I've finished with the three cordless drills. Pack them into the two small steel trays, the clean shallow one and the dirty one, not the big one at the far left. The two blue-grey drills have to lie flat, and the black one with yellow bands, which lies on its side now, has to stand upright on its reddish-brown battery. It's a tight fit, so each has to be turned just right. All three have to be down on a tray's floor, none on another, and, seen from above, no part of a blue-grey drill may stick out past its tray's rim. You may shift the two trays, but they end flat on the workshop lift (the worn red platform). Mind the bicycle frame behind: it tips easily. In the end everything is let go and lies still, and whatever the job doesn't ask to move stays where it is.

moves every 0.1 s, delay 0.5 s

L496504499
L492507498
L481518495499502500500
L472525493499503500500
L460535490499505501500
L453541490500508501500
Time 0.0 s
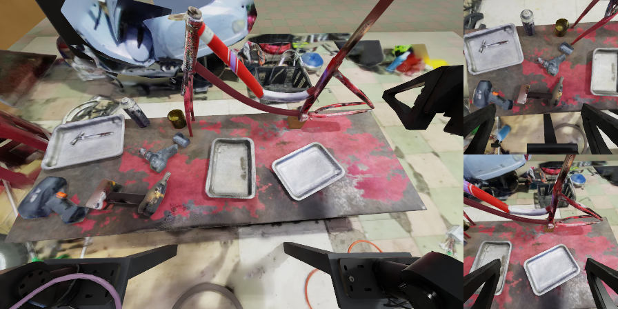C564 R575540294500559581600500500090 L402539292500590545600500500090

L447547490501511502500
L444550492501513502500
L442554494501514502500
L441555495501514503500
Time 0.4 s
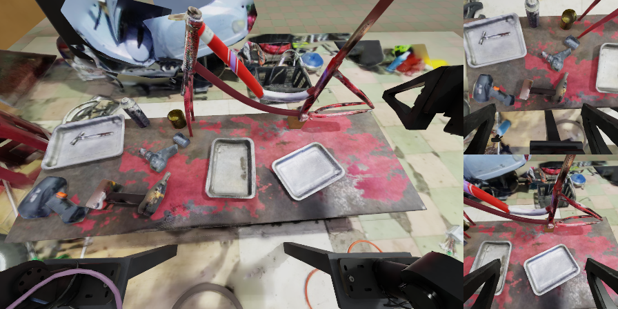C564 R575540294500559581600500500090 L395547290500592540600499503090

L440554494501514503500
L439554493501514504500
L438554492501514504500
L438555491501513503500
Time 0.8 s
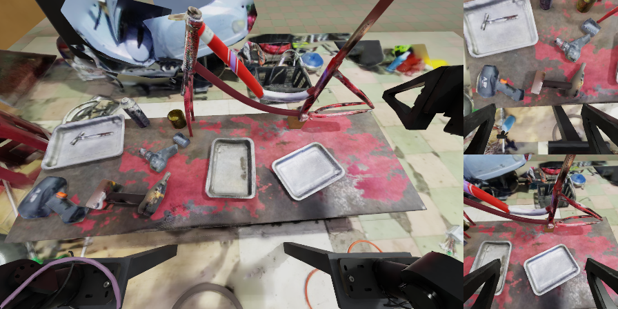C564 R575540294500559581600500500090 L376563283501594534600498501090

L436554491500512504500
L432551493501512505500
L431549492501511505500
L432551489499511505500
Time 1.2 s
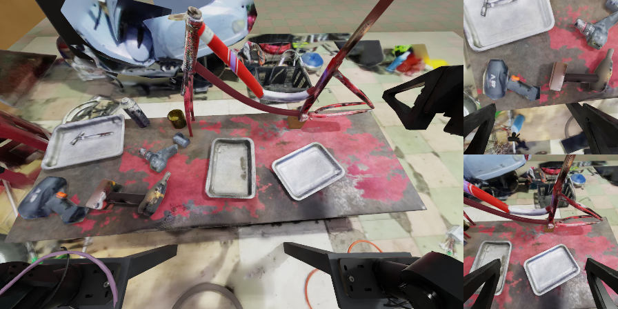C564 R575540294500559581600500500090 L356583278504595530600497494090

L438555487498510504500
L444558486497509503500
L462556489498507502500
L477554492499506501500
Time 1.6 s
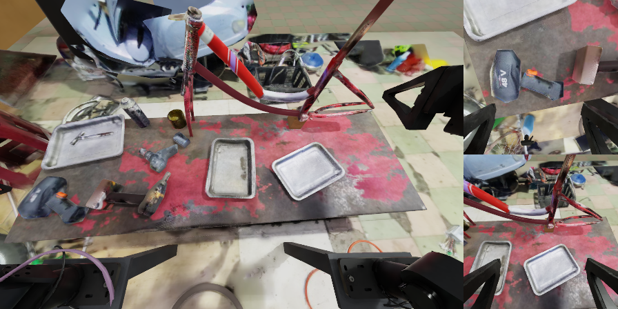C564 R575540294500559581600500500090 L337603274507596526599496487090

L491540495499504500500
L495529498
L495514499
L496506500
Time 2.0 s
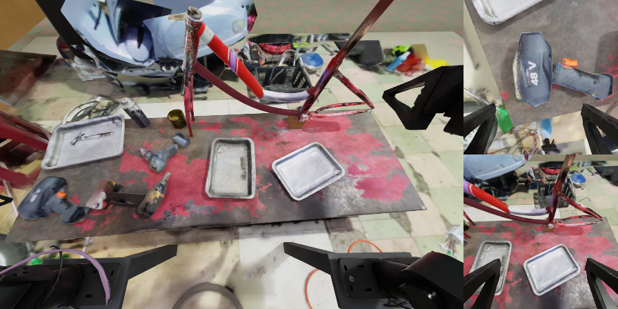C564 R575540294500559581600500500090 L316622271505597524598500480090

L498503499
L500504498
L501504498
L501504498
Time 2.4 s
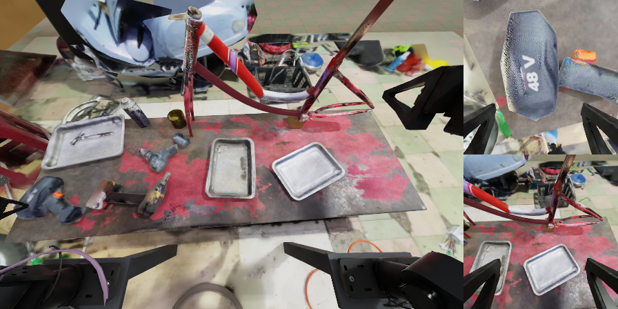C564 R575540294500559581600500500090 L313635269506597523597500476090

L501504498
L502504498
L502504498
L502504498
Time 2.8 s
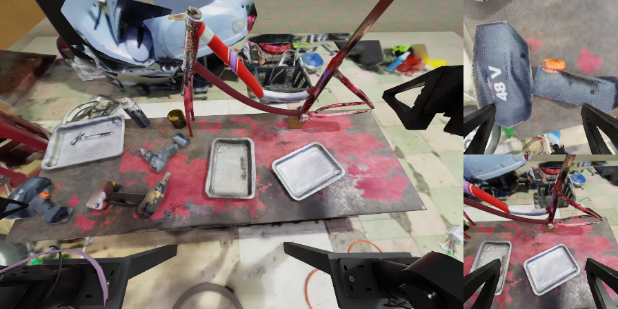C564 R575540294500559581600500500090 L312635270504597523597502476090

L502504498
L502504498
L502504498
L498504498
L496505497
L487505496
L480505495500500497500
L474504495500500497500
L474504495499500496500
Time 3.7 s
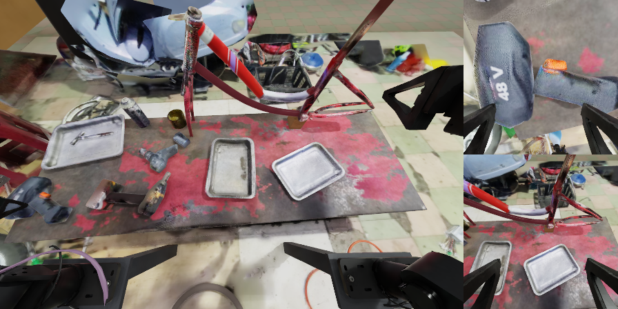C564 R575540294500559581600500500090 L311635270504597523597502476090

L485504495499500495500
L495505495499500494500
L507505495499500493500
L509505496499500494500
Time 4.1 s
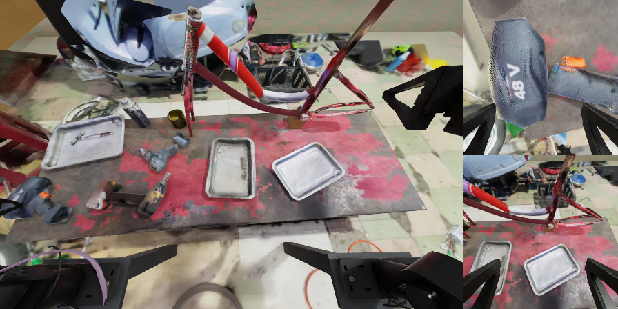C564 R575540294500559581600500500090 L304636270502597524597504476090

L509504496499500495500
L507503497499500496500
L506503497500500497500
L505503497
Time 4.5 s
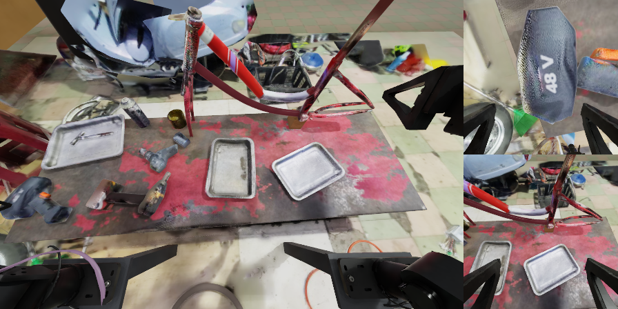C564 R575540294500559581600500500090 L295637270501597524597505476090

L505503498
L505503497
L505503497
L505503498
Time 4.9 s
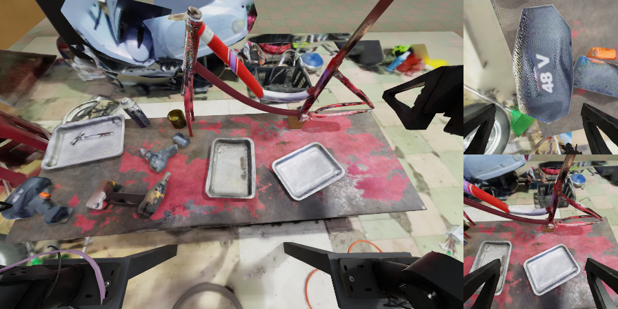C564 R575540294500559581600500500090 L296637270503597523597502476090

L505503498
L505503497
L505503497
L505503497
L506508497
L506512497
L507523497
L507532497
L507537498
L506538498
L504534498
L502529499
L499520500
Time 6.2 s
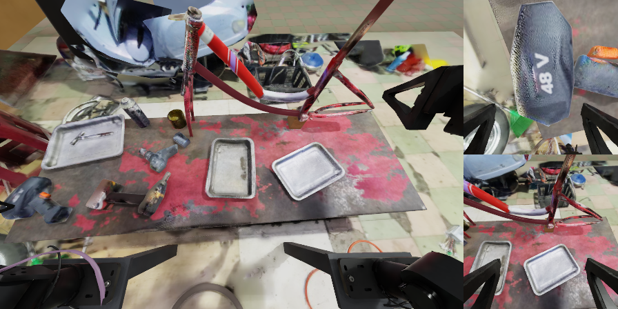C564 R575540294500559581600500500090 L296639270504597523597502476090

L500514501
L500508503
L500504503
L501503503
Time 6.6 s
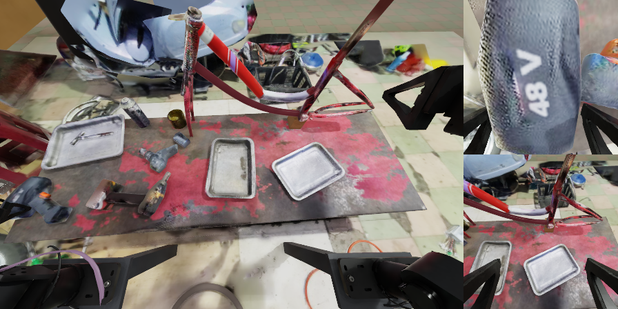C564 R575540294500559581600500500090 L298651269506597522597500476090

L501502503
L501502503
L501502503
L501502503
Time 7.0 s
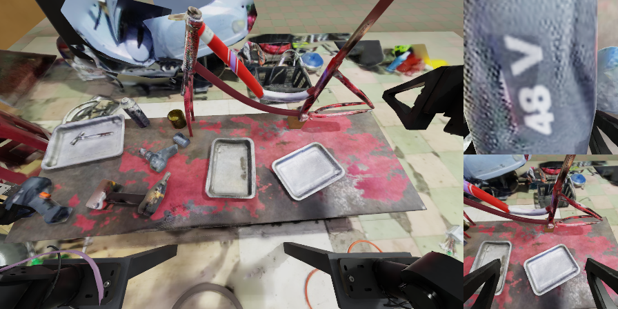C564 R575540294500559581600500500090 L298654268505597522597500476090

L501502503
L501502503
L501502503
L501502503
L502502503
L502502503
L502502503
L502502503
L502502503501500499460
L502502503501500499460
L501501503501500499460
L502501503501500499460
L502501503501500499460
L499487507504499500490
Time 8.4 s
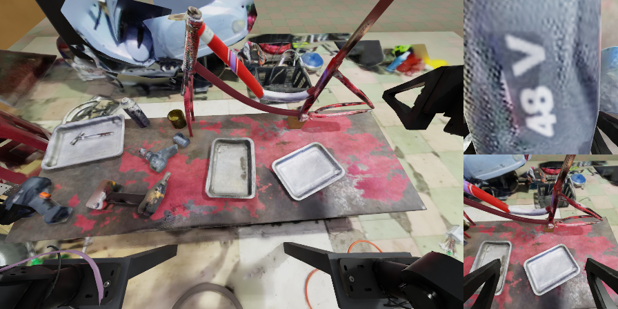C564 R575540294500559581600500500090 L297655268505597522597500476088

L496471511506499501490
L494446515508499501490
L493421519510499502490
L493392522513499502490
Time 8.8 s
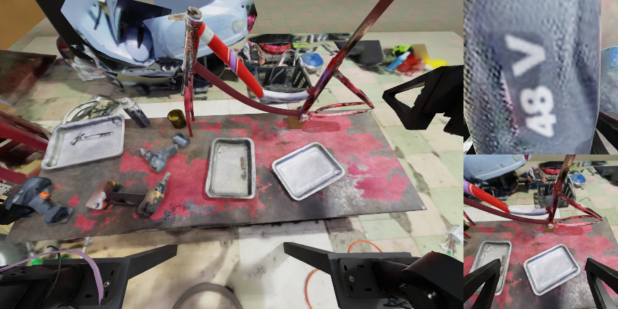C564 R575540294500559581600500500090 L297655268505597522597500476086

L492363525515499503490
L497352529516501505490
L504353532517503507490
L523376537517507507490
L543404541516511505490
L570435548515516501490
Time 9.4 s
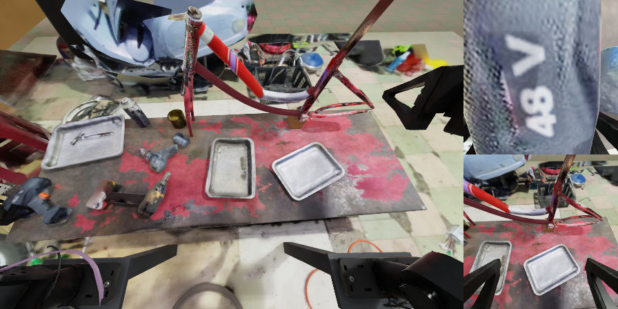C564 R575540294500559581600500500090 L299652267508598520597497476086

L585454554514519499490
L588459556515520500490
L582456556516519502490
L574452555518517504490
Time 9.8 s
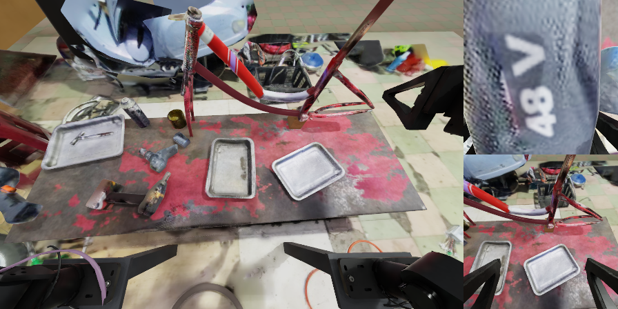C564 R575540294500559581600500500090 L299625268501597523596505474086

L571451555519515504490
L574455554519515502490
L580460553517514499490
L586465551516515496490
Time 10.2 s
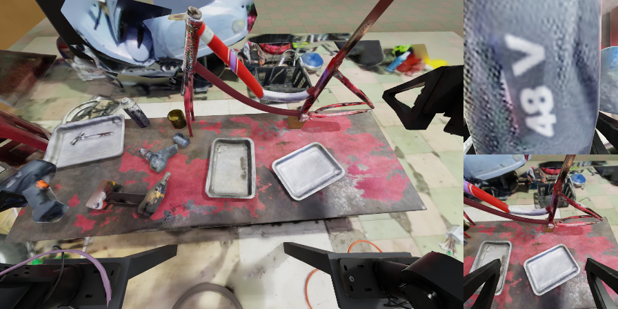C564 R575540294500559581600500500090 L330626276513598518589496455086

L590467549515514494490
L591467548514514494490
L591466548514513493490
L592466549514513492490
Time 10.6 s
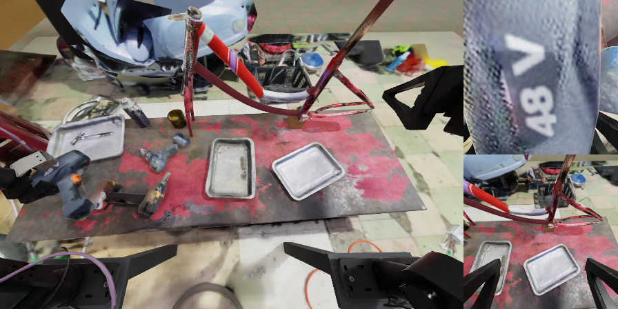C564 R575540294500559581600500500090 L354623286513598518578501437086

L592467548513512491490
L594470545511511490490
L597473543509511489490
L597473540507512489490
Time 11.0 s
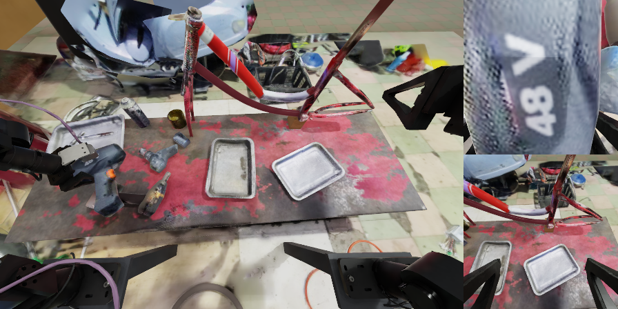C564 R575540294500559581600500500090 L382623295517597515562502421086

L598473538505512489490
L598470538505512489490
L599466539505512488490
L600464539505512487490
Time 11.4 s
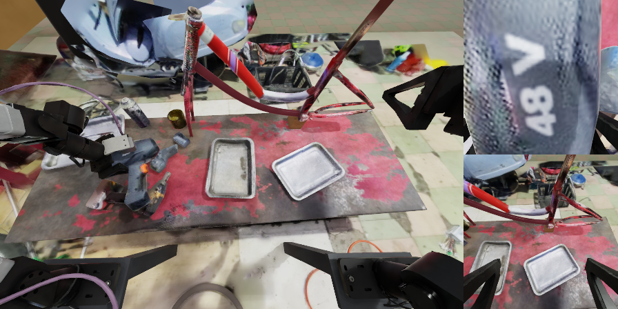C564 R575540294500559581600500500090 L411623304520597513544503410086

L601462538505513487490
L602458536505513487490
L603455533505514487490
L600452530504515486490
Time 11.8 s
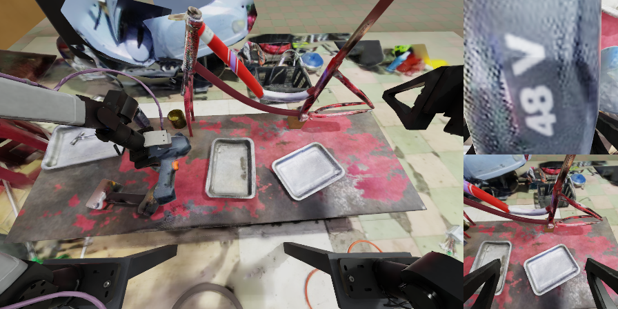C564 R575540294500559581600500500090 L438623311522597508526502403086

L597450526504516486490
L581458521503513486490
L567465515502511486490
L551476513503507486490
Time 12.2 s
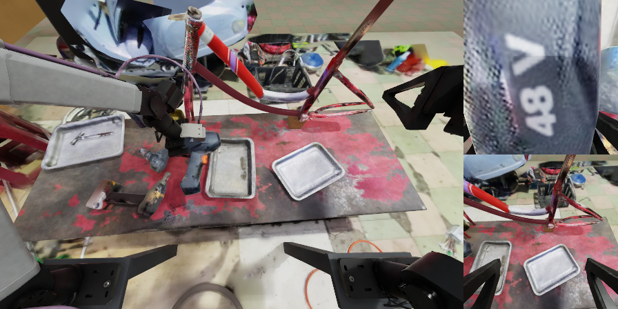C564 R575540294500559581600500500090 L466624320523597504508502400086

L542483514504505484490
L533487515504503484490
L533486518506502483490
L536476523508502482490
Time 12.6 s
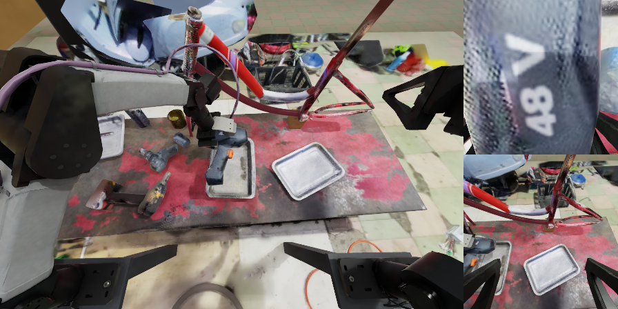C564 R575540294500559581600500500090 L490625328525597503492505400086

L538466527509501481490
L539459528509501480490
L539457528509501481490
L539458527509501481490
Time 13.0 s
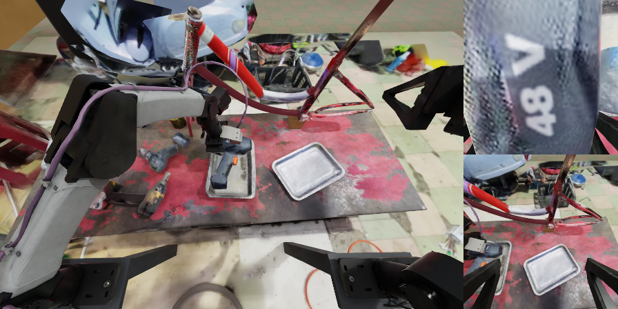C564 R575540294500559581600500500090 L494638326522598497487500401086

L538460526508501481490
L538462525507501482490
L538463525507501482490
L538462525507501482490
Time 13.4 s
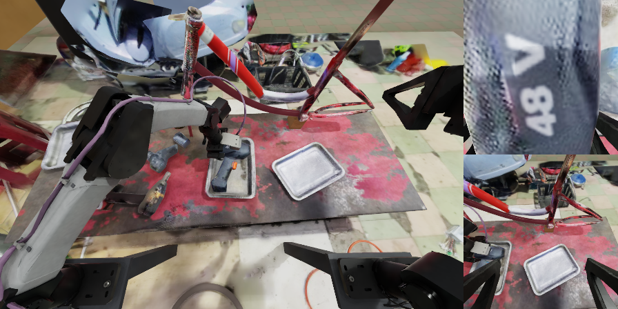C564 R575540294500559581600500500090 L494647326522598498487500401086

L538459525507501482490
L532462521506501485490
L526470517504501488490
L520477513503500491490
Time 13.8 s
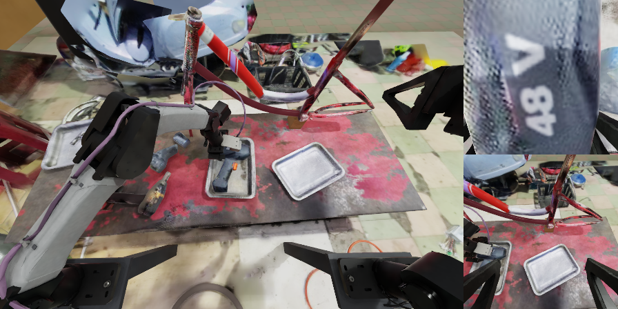C564 R575540294500559581600500500090 L494652327522597499487502401086

L514484509502500494490
L508490504501500497490
L501497499500499500490
L502497499
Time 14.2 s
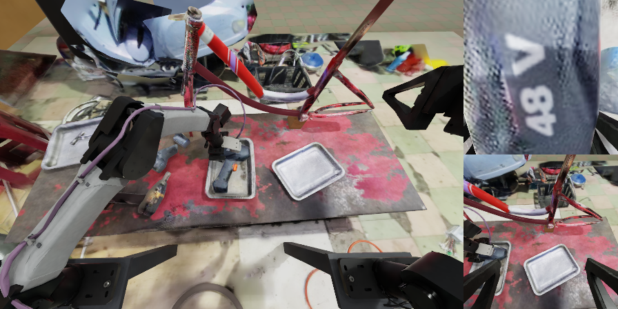C564 R575540294500559581600500500090 L494654327522597498487501401086

L502497499
L502496500
L502496500
L502496500
L502496500
L502496500
L502496500
L502497500
L501497500
L501497500
L501497500
L501497500
L501497500500499500514
L501497500500499500505
L501497500500499500505
L501497501
L501497501
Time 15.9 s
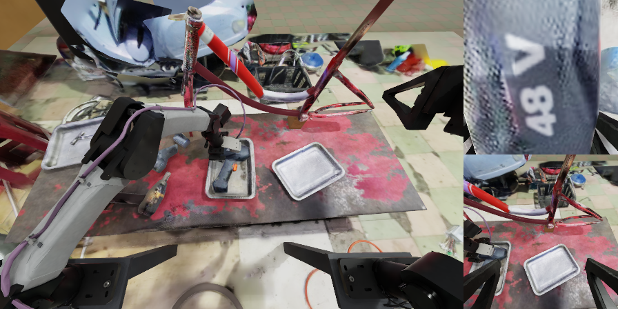C564 R575540294500559581600500500090 L494654327522597497487500401086

L500497501
L501491501
L501486501
L501475501
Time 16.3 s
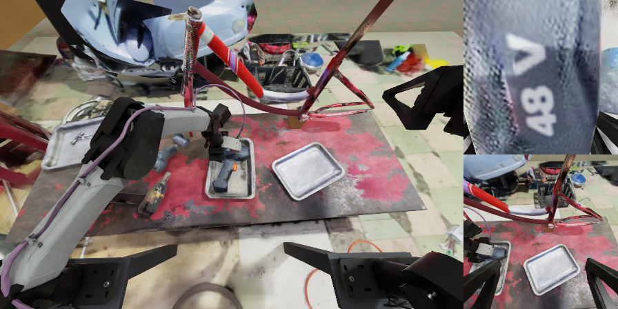C564 R575540294500559581600500500090 L494654327522598498488500401089

L501463502
R496504501499498499500 L501451499
R493507502499497499500 L501443495
R483518506497492497500 L499437484
R473527509495487495500 L497434476
R459540514493480493500 L489439473500497499500
R450546518492476492500 L484445476501494499500
R442553520491472491500 L466462485501487499500
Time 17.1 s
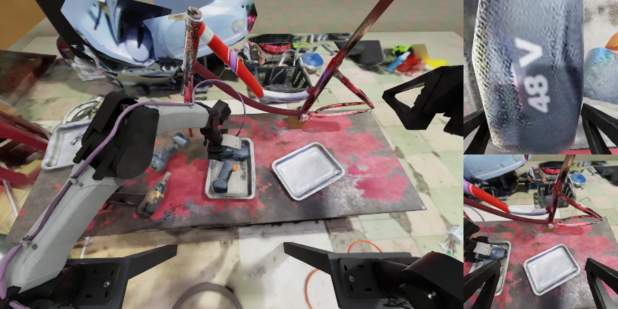C564 R575540294500559581600500501090 L493648326521598497489500401089

R438553521492469491500 L452477492501481499500
R435553522493468492500 L435491503502473499500
R434553522493467492500 L424496512504468499500
R434552522493466492500 L421497517505466500500
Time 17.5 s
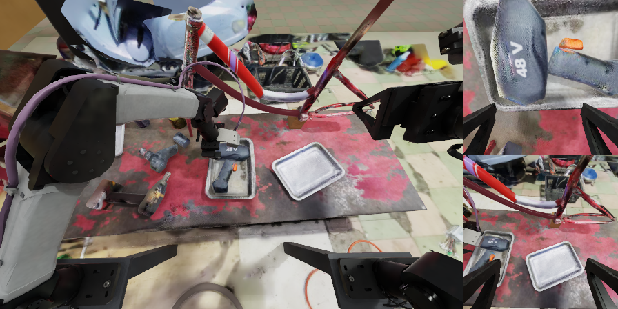C564 R567550296493566575599495513090 L490630319521598497490499400089

R432547523493466493500 L422496518507466500500
R430541525495466495500 L426496519507467500500
R430542524494466495500 L425498517507467500500
R432547521493465494500 L437505523506472501500
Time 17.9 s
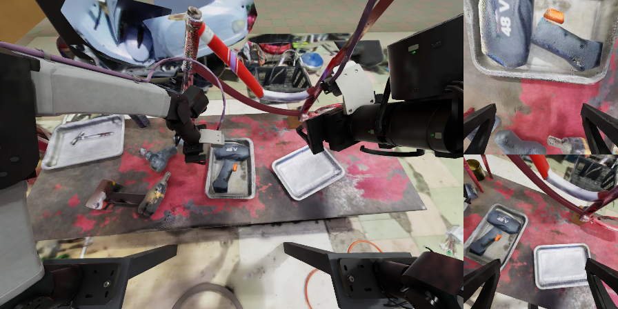C564 R550571302482578560590489542090 L473625312520598496510494401089

R435552518491465493500 L447512526506477501500
R438555514489465491500 L468521532506486501500
R441558509487465490500 L480534533504492501500
R449562507487468490500 L491532529502496501500
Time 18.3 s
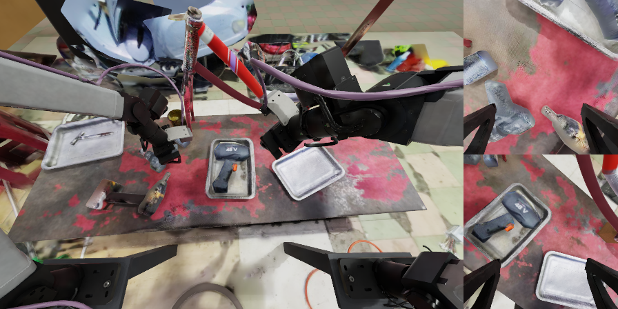C564 R531590309474587542572488569090 L446627314518598503545495411089

R459566505486471490500 L495523523503498501500
R477563503487479491500 L496509516503499501500
R490558502489485492500 L496503511503499501500
R502544495490491493500 L495502507
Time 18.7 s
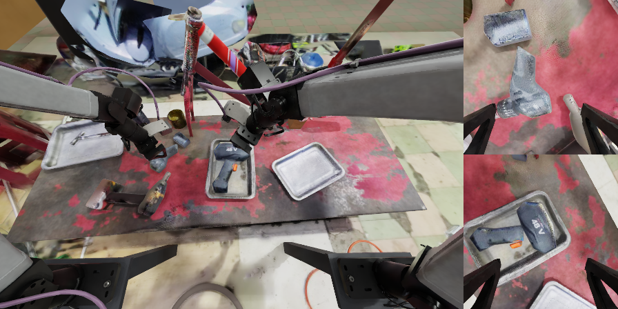C564 R509607320469592526546490589090 L430631321516598511565497424089

R504531494492494495500 L495503504
R505519491493496497500 L495504504
R505512491494497498500 L495504504
R506510490494497498500 L495504504
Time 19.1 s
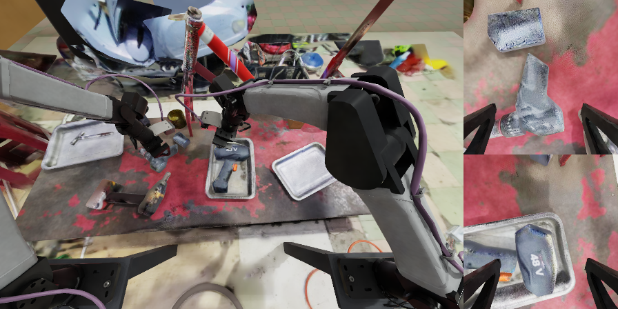C564 R493625329470595513522494597090 L430637326516598511567498425089

R506511491495498498500 L495504504
R506511491495498499500 L495504504
R506512491495498499500 L496503503
R506512491495498499500 L497501503
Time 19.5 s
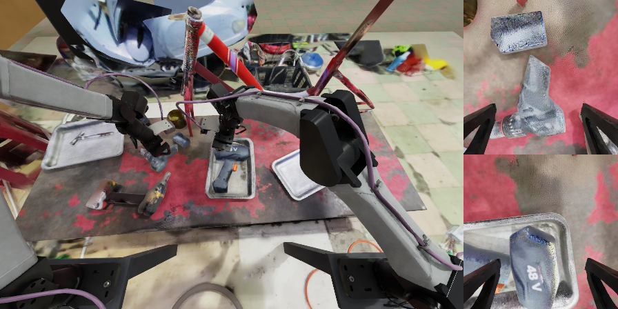C564 R492633330473596508517496598090 L430637327516598512567498425089

R506512491495499498500 L499500502
R506512491495499498500
R506512491495499498500
R506512491495499498500
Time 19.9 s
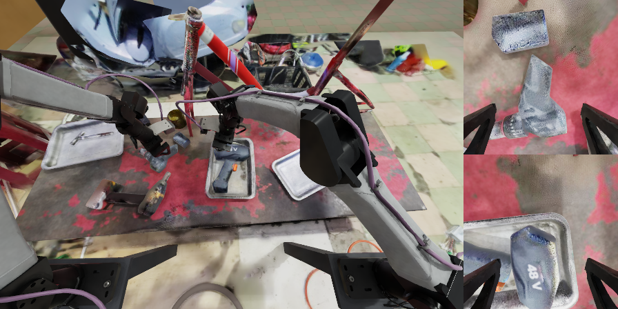C564 R492632330473596508517497599090 L429638327516598512567499426089

R506512491495499498500
R506512491495499498500
R506512492495499499500
R505510493496499499500
R504507496497499499500
R503505497
R503504497
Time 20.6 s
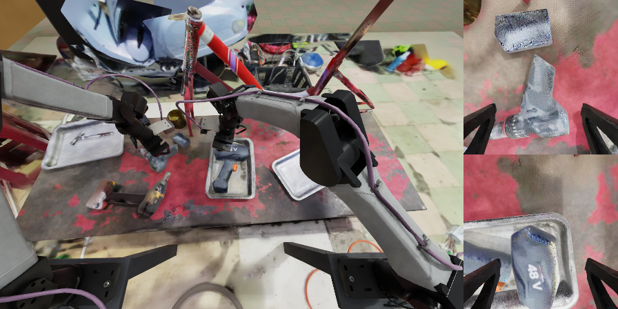C564 R492632329473596507516497599090 L429638328515598513567499426089

R502503499
hold
hold
R501506499 L500505499
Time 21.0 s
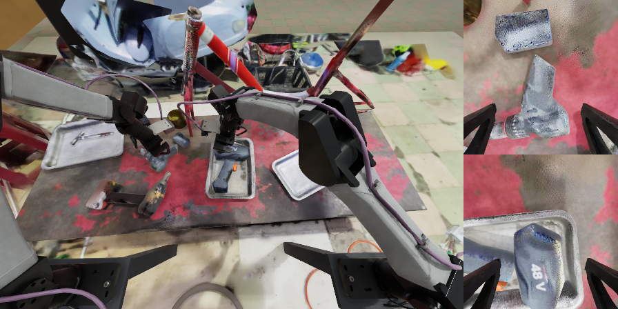C564 R493634328474596504516500599090 L429638328515598513567500426089

R501511498 L501510498499500502500
R501522497499499501500 L501521497497500503500
R501532497 L502529496496500504500
R501539496 L502533497498500503500
R502541497 L502532498
R501536499 L504528501
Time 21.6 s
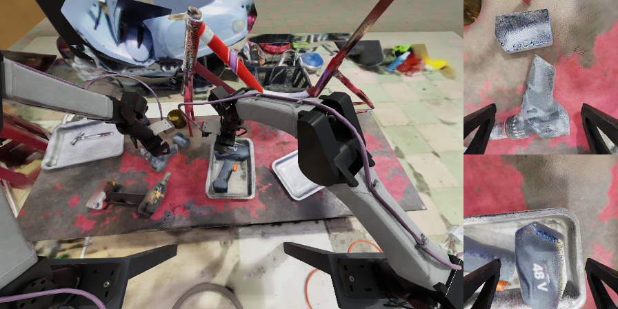C564 R493635327474597503515501599090 L429639328515598513567500426089

R499531501 L505525504
R498521502 L505517505
R499516501 L505511505
R502512499 L505504503
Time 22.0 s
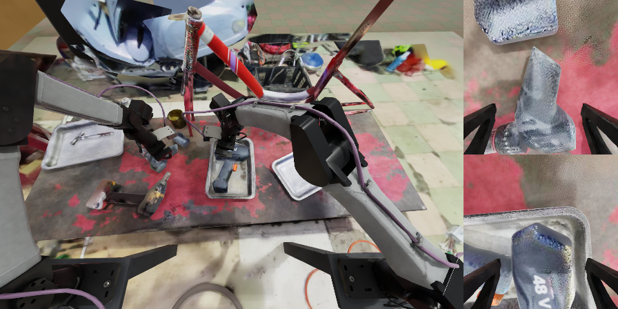C564 R494643326474597502515502599090 L427649326512599509568499427089

R503510498 L505501503
R505510497 L505500501
R505510497499499497500 L505500500
R506510497499499497500 L505500500
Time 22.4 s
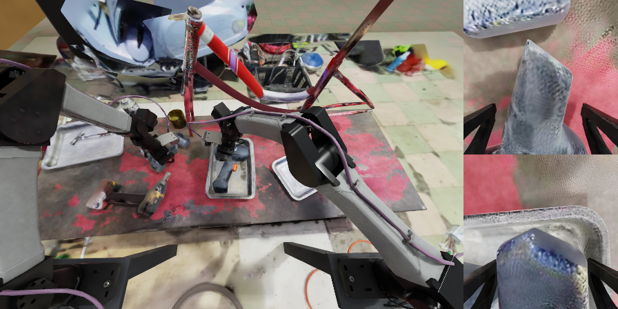C564 R493651327472596503515501599090 L427657326511599509568499427089

R506509496499499497500 L505500500
R507509497499500497500 L504500500
R507509496499500497500 L503500499
R507509496499500497500
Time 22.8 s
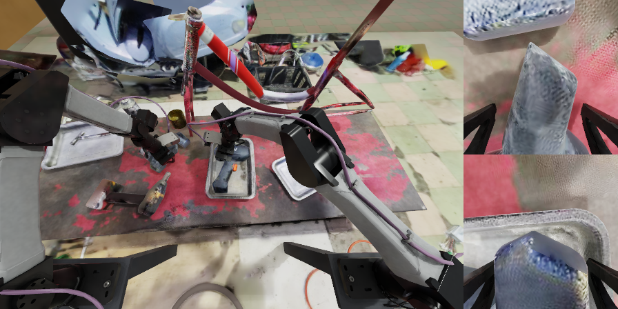C564 R492652327471596503514501599090 L427658327511599510568500427089

R507509496499500497500
R507509496499500497500
R507509496499500497500
R507508496499500497500
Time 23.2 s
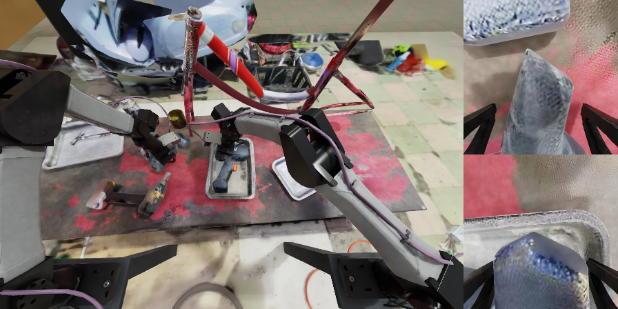C564 R492652327471596503514501599090 L428658327511599511568500426089

R507509496499500497500
R507508497499500497500
R507508497499500497500
R507508497499500497500
R507508497499500497500
R506508497500500497500
R507508497499500497500
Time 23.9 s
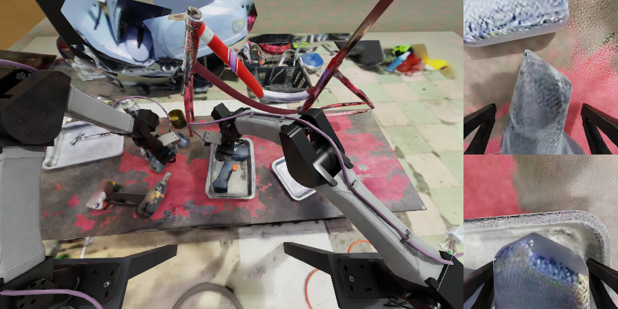C564 R492652327470595503514501599090 L428658327511599511568500427089

R507508497499500497500
R507507497499500496500
R507507497500500497500
R506507498500500497500
R507507497500500497500
R507506497499500496500
R507506497499500496500
R508506497499500496500
R508506497499500496500
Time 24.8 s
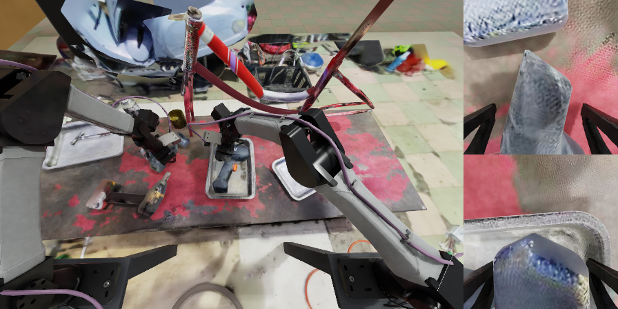C564 R492653327469595503514501599090 L428658327511599511568500427089

R508506497499500496500
R508506497499500496500
R508506497499500496500
R508506497499500496500
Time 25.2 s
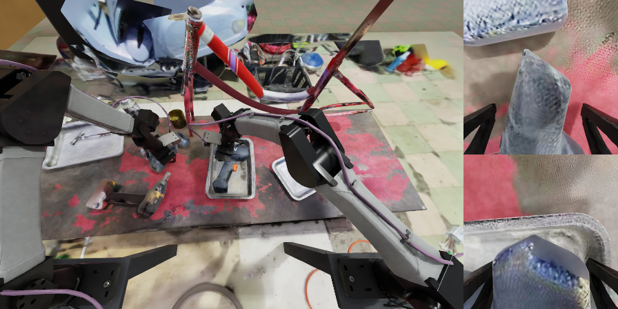C564 R491653327469595503514501599090 L428658327511599510568500427089

R507506497499500496500
R507506497499500496500
R507505497499500496500
R507505497499500496500
R507505497499500496500
R507505497500500496500
R507505497500500496460 L500500500500500500460
R507505497500500497460 L500500500500500500460
R507505500500500497460 L499499502500500500460
R507505499500500497460 L499500502500500501460
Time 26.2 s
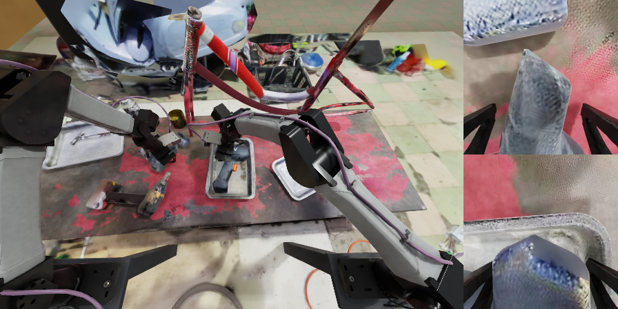C564 R491653327469595503514501599090 L428658327511599510568500427089

R507505499500500497460 L498500502500500501460
R507505499500500497490 L498499502
R501492505501500499490 L499488507503500500490
R495479510502501500490 L500477512506500499490
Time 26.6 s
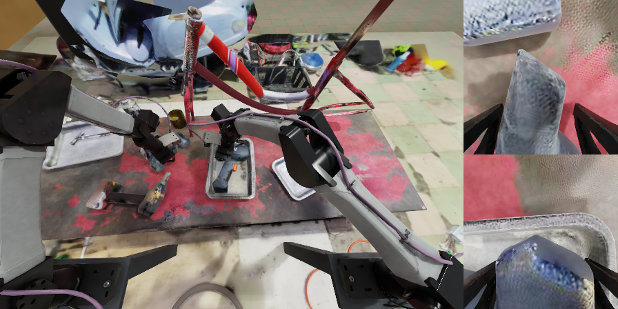C564 R491653327469595502514502599084 L429658326512599510568499426074

R489451514504501503490 L498459511508500499490
R484423518506501506490 L497441510510500499490
R484395515507502508490 L499422511513501498490
R484367513508502510490 L503406521517501497490
R489352510508503512490 L512403523520500497490
R486339512509503517490 L519408516520499497490
